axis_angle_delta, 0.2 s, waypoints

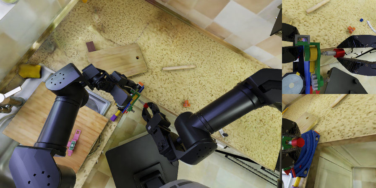R 388 -63 134, 63 -7 -77, -46 77 -45, 22. L 489 -41 112, -22 -59 -78, -48 76 -45, 6. Camera 363 79 799, 13 -20 -97, -36 -92 14

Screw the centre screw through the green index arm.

right position: 0.5 0.2 0.0; rotation: 0.13 0.17 0.98 0.5; gripper: 0.0
left position: 0.0 0.0 0.0; rotation: -0.88 -0.30 0.37 0.1; gripper: 0.0
